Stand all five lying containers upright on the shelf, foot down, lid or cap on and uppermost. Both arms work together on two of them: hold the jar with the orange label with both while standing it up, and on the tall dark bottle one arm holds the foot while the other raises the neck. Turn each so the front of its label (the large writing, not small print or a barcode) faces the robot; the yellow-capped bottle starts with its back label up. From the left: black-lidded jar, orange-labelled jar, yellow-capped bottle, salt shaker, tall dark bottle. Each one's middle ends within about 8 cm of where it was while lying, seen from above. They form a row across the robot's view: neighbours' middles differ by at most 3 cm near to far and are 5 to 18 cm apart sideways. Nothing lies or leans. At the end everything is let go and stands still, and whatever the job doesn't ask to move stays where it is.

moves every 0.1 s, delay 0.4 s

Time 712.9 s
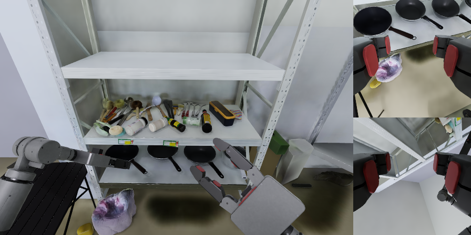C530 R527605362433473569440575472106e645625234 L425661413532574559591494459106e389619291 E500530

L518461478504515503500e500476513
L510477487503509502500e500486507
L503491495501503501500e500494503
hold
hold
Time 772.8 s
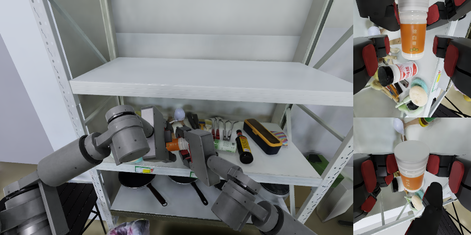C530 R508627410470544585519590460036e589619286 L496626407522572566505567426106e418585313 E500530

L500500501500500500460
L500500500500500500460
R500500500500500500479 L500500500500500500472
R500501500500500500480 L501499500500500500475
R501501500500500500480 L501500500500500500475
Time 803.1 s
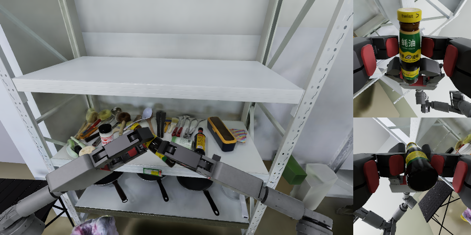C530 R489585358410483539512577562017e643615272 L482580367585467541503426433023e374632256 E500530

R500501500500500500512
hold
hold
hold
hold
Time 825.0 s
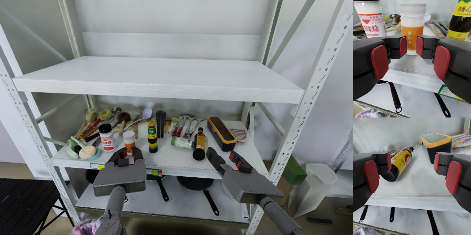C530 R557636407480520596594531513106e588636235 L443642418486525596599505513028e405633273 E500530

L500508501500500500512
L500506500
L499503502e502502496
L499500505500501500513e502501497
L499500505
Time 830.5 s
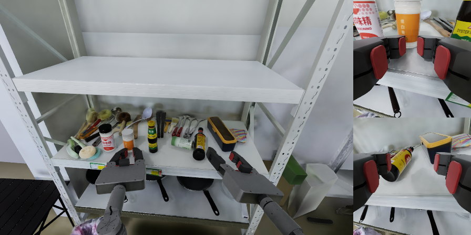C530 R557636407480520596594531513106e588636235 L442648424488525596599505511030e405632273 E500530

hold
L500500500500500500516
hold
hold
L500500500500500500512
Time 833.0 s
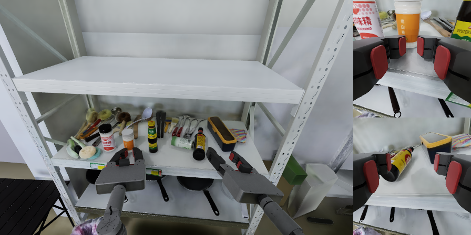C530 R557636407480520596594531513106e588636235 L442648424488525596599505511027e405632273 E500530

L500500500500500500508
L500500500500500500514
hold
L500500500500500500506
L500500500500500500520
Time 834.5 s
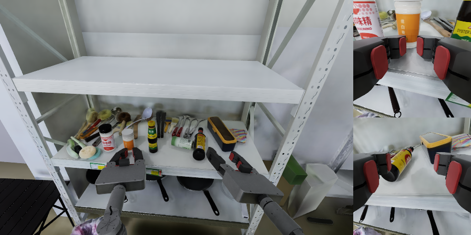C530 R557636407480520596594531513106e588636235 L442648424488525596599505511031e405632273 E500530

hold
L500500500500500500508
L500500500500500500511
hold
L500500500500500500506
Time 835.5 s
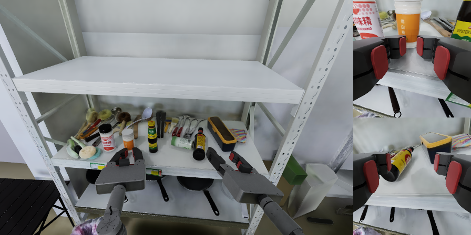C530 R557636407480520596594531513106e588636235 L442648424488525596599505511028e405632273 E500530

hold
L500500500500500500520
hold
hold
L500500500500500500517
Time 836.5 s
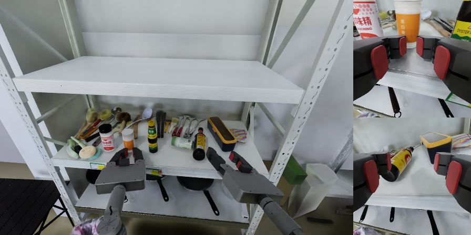C530 R557636407480520596594531513106e588636235 L442648424488525596599505511020e405632273 E500530

L500500500500500500511
hold
hold
L500500500500500500512
hold
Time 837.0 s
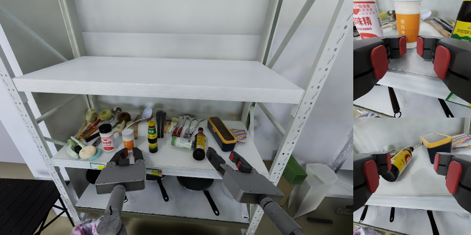C530 R557636407480520596594531513106e588636235 L442648424488525596599505511031e405632273 E500530

hold
L500500500500500500513
hold
hold
L500500500500500500512
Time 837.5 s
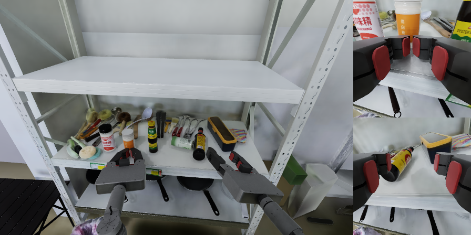C530 R557636407480520596594531513106e588636235 L442648424488525596599505511012e405632273 E500530

hold
hold
L500500500500500500511
hold
hold
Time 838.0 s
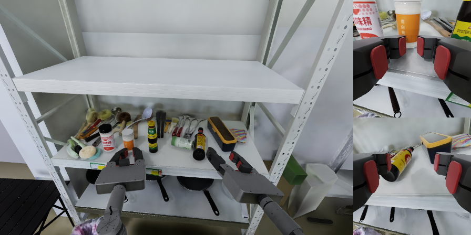C530 R557636407480520596594531513106e588636235 L442648424488525596599505511023e405632273 E500530

L500500500500500500511
L500500500500500500510
hold
L500500500500500500507
L501500501500500500512
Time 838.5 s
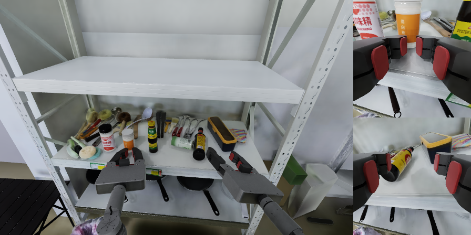C530 R557636407480520596594531513106e588636235 L442648424488525596599505511030e405632273 E500530

L503500502
L504500502500500500506
L504499502500500500520
L504500502
L502500502
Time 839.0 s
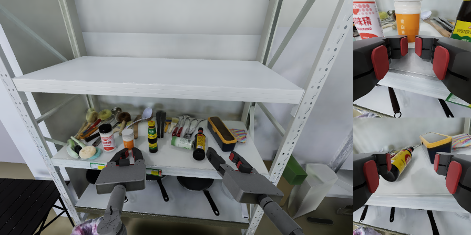C530 R557636407480520596594531513106e588636235 L442648424488525596599505511017e405632274 E500530

L502500502500500500513
L503499502
L504499502e499497506
L504500502500500500512e498497507
L503500502
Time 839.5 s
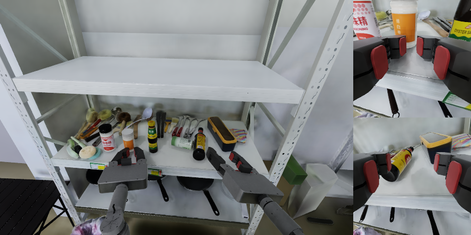C530 R557636407480520596594531513106e588636235 L444648425488525596599506511031e407632275 E500530

L502500502
L500500501500500500514
hold
hold
L500500500500500500512
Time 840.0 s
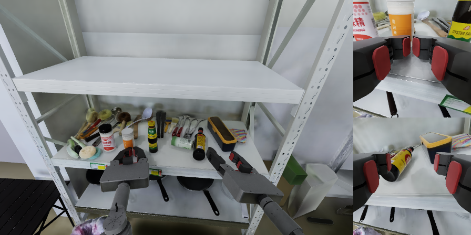C530 R557636407480520596594531513106e588636235 L445648426488525596599506511022e407631277 E500530

hold
hold
L500500500500500500512
hold
hold
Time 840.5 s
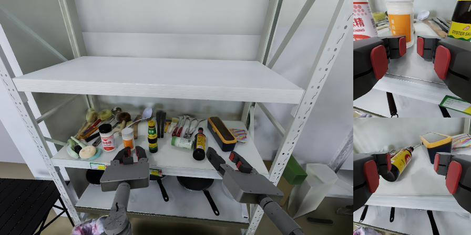C530 R557636407480520596594531513106e588636235 L445648427488525596599506511021e407630277 E500530

L500500500500500500509
L500499500500500500513
hold
L500500500500500500507
L500500500500500500511
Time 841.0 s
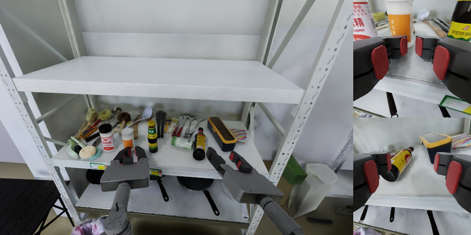C530 R557636407480520596594531513106e588636235 L446648427488525596599506511026e407630277 E500530

hold
L500500500500500500506
L500500500500500500515
hold
L500500500500500500508
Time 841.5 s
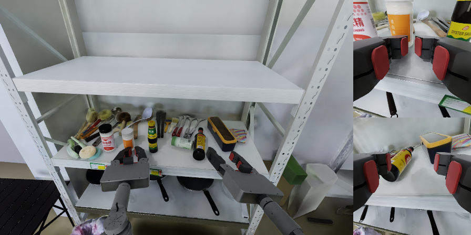C530 R557636407480520596594531513106e588636235 L446648427488525596599506511019e407630277 E500530

L500500500500500500514
hold
L500500500500500500506
L500500500500500500520
hold
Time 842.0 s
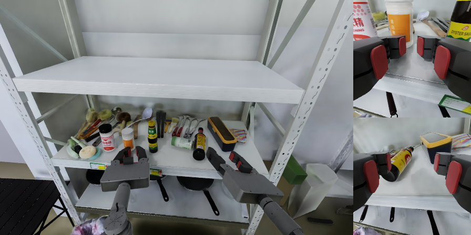C530 R557636407480520596594531513106e588636235 L446648426488525596599506511028e407630277 E500530

hold
L501500500500500500516
hold
hold
L500500500500500500512
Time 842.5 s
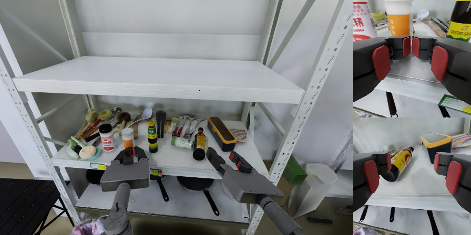C530 R557636407480520596594531513106e588636235 L446648426488525596599506511021e407630277 E500530

hold
hold
L500500500500500500513
hold
hold
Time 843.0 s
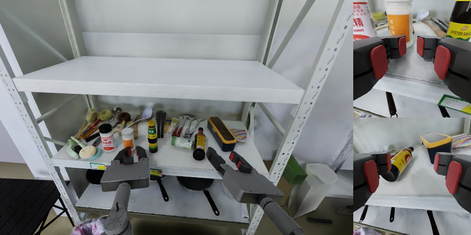C530 R557636407480520596594531513106e588636235 L446648426488525596599506511021e407630277 E500530

L500500500500500500511
hold
hold
L500500500500500500512
hold
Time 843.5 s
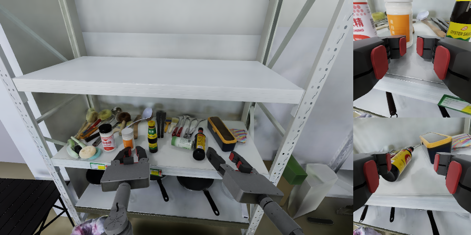C530 R557636407480520596594531513106e588636235 L446648426488525596599506511031e407630277 E500530

hold
L500500500500500500512
hold
hold
L500500500500500500509
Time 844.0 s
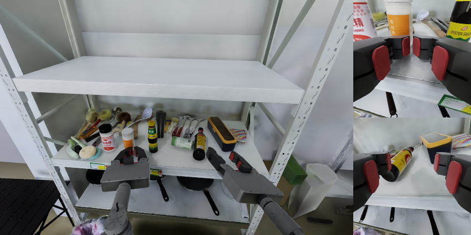C530 R557636407480520596594531513106e588636235 L446648426488525596599506511022e407630277 E500530

L500500500500500500513
hold
L500500500500500500508
L500500500500500500513
hold
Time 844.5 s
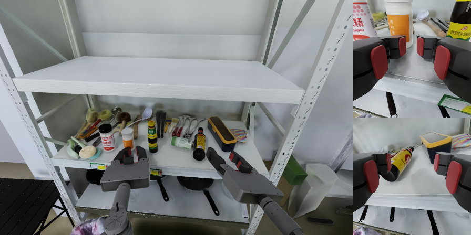C530 R557636407480520596594531513106e588636235 L446648426488525596599506511032e407630277 E500530

L500500500500500500506
L500500500500500500512
hold
L500500500500500500507
L500500500500500500515
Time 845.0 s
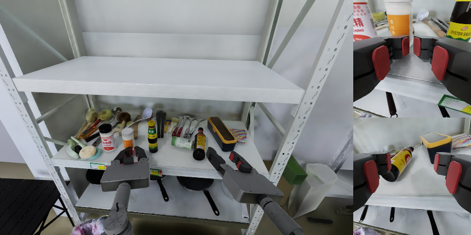C530 R557636407480520596594531513106e588636235 L446648426488525596599506511025e407630277 E500530

hold
L500500500500500500507
L500500500500500500516
hold
L500500500500500500506
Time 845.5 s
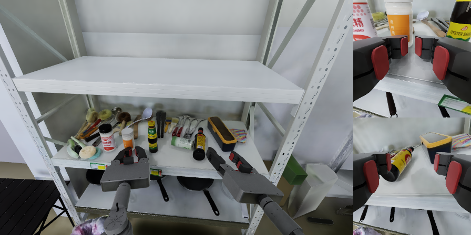C530 R557636407480520596594531513106e588636235 L446648426488525596599506511019e407630277 E500530

L500500500500500500516
hold
hold
L500500500500500500516
hold
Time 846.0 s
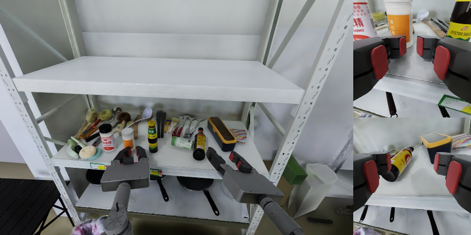C530 R557636407480520596594531513106e588636235 L446648426488525596599506511032e407630277 E500530

hold
L500500500500500500513
hold
hold
L500500500500500500512
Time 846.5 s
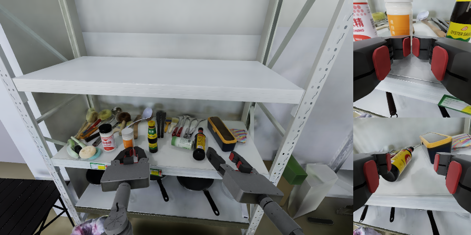C530 R557636407480520596594531513106e588636235 L446648426488525596599506511021e407630277 E500530

L500500500500500500512
hold
L500500500500500500509
L500500500500500500513
hold
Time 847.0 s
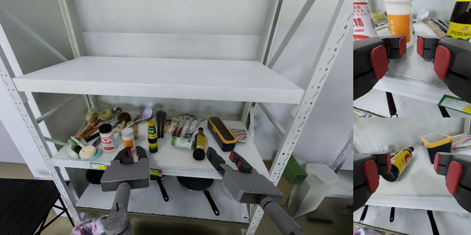C530 R557636407480520596594531513106e588636235 L446648426488525596599506511024e407630277 E500530

L500500500500500500508
L500500500500500500514
hold
L500500500500500500509
L500500500500500500513
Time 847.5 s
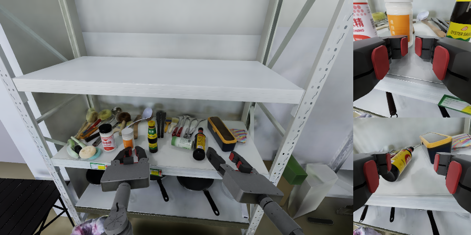C530 R557636407480520596594531513106e588636235 L446648426488525596599506511028e407630277 E500530

hold
L500500500500500500507
L500500500500500500511
hold
L500500500500500500506
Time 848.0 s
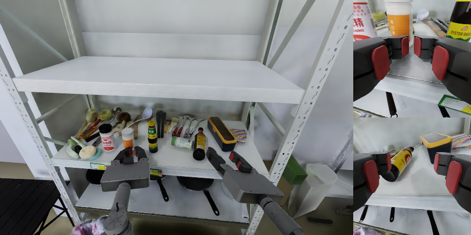C530 R557636407480520596594531513106e588636235 L446648426488525596599506511019e407630277 E500530

L500500500500500500520
hold
hold
L500500500500500500515
hold
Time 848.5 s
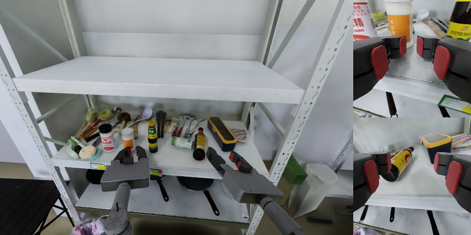C530 R557636407480520596594531513106e588636235 L446648426488525596599506511030e407630277 E500530

hold
L500500500500500500516
hold
hold
L500500500500500500516
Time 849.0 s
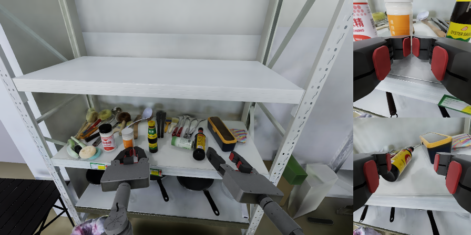C530 R557636407480520596594531513106e588636235 L446648426488525596599506511021e407630277 E500530

hold
hold
L500500500500500500511
hold
hold
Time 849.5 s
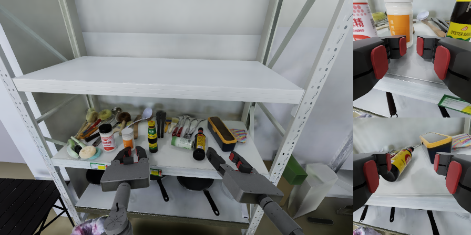C530 R557636407480520596594531513106e588636235 L446648426488525596599506511021e407630277 E500530

L500500500500500500511
hold
hold
L500500500500500500513
hold
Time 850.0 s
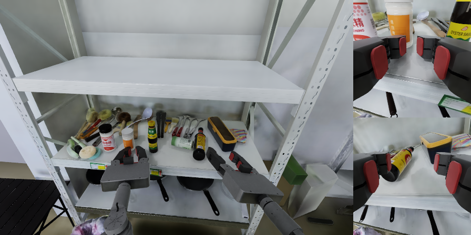C530 R557636407480520596594531513106e588636235 L446648426488525596599506511031e407630277 E500530

hold
L500500500500500500511
L500500500500500500511
hold
L500500500500500500507
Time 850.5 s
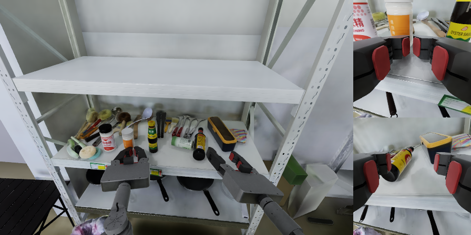C530 R557636407480520596594531513106e588636235 L446648426488525596599506511021e407630277 E500530

L500501500500500500511
hold
L500500500500500500507
L500500500500500499515
hold
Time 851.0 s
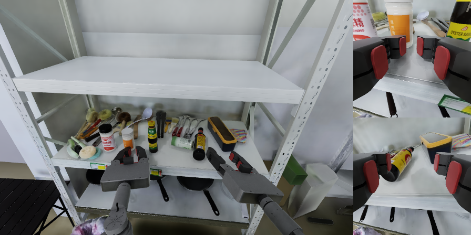C530 R557636407480520596594531513106e588636235 L446648426488525596599506511028e407630277 E500530

L500500500500500500507
L500500500500500500514
hold
L500500500500500500506
L500500500500500500520
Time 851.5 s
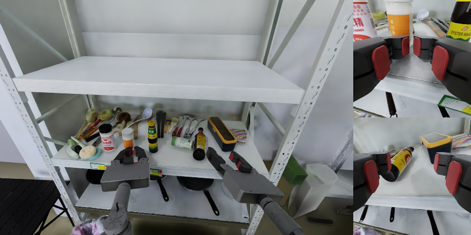C530 R557636407480520596594531513106e588636235 L446648427488525596599505511024e407630277 E500530

L501497495
L502495489
L501494487500500500516
L501496490
L498493495501502500540
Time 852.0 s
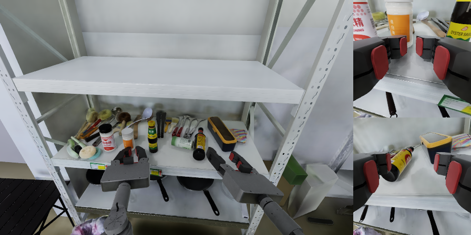C530 R557636407480520596594531513106e588636235 L446647426488525596599505511019e407631277 E500530

L495490497502504501540
L494488497503505501540
L494488496502505500540
L495489496502505500526e484505487
L494490498502505500510e484504486
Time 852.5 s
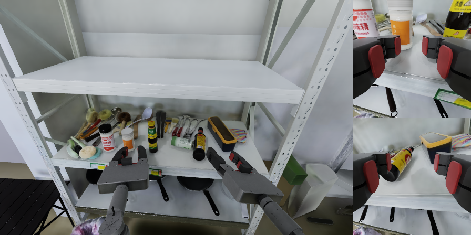C530 R557636407480520596594531513106e588636235 L446643422490524597599504509058e405632274 E500530

L494490498502506500500
L493488499502506500500
L494488499503505501500
L494488498503505501500
L496493499501503500500
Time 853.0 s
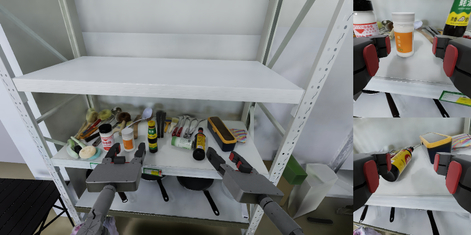C530 R557636407480520596594531513106e588636235 L443637421499519598600504500106e394634269 E500530

L498497500
hold
hold
hold
hold
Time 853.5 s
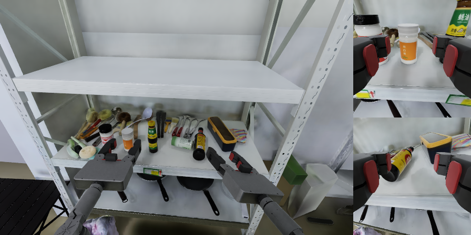C530 R557636407480520596594531513106e588636235 L440632420506516599600505493106e384633268 E500530

L500501506
L501501512
L501500514
L500499514
L501499515
L501499511
L501500510
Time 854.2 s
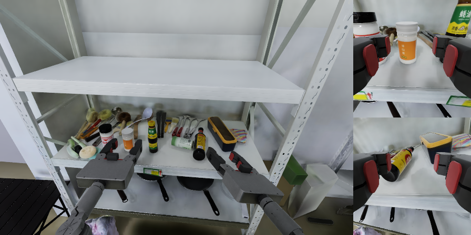C530 R557636407480520596594531513106e588636235 L441633423506516598600505493106e384632270 E500530

L501501510
L501501511
L501501510
L500501509
L500500508
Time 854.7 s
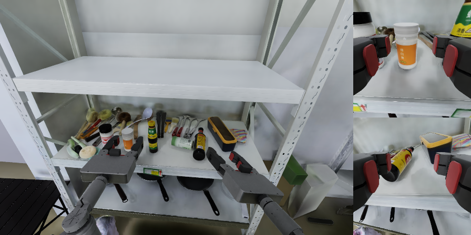C530 R557636407480520596594531513106e588636235 L441633428506516598600505493106e385631274 E500530

L501500507
L501501506
L501501506
L500500504
L500499501500500500460
